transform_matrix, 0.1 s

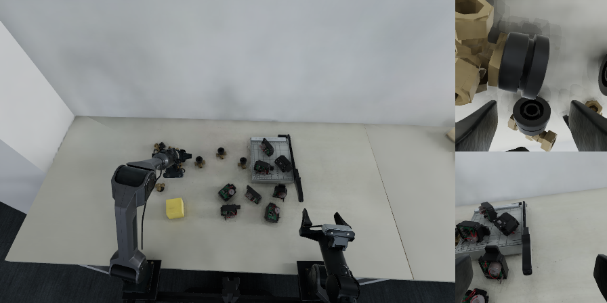R 179 -293 150, 96 0 -28, -4 -99 -13, 99. L 487 270 -12, 55 20 -81, -12 98 16, 58. Camera -94 -2 937, 54 2 -84, 4 -100 0
right matrix: 0.280 -0.037 0.959 0.179 -0.135 -0.991 0.001 -0.293 0.951 -0.130 -0.282 0.150; gripper: 0.099
left matrix: -0.826 -0.122 0.551 0.487 -0.013 0.980 0.198 0.270 -0.564 0.156 -0.811 -0.012; gripper: 0.058

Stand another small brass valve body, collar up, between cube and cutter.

right matrix: 0.279 -0.037 0.959 0.179 -0.134 -0.991 0.001 -0.293 0.951 -0.129 -0.282 0.150
left matrix: -0.815 -0.133 0.564 0.494 -0.024 0.980 0.196 0.271 -0.579 0.146 -0.802 -0.011; gripper: 0.042
